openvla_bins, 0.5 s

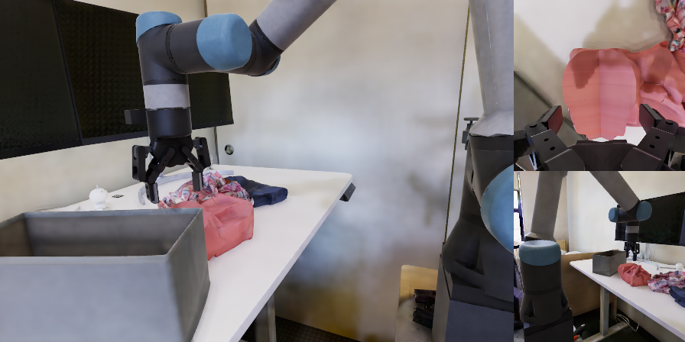R -149 41 560, 4 97 22, 69 -19 70, 85. Camera 284, -5 -97 -23

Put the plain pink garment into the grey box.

129 148 132 128 128 128 255
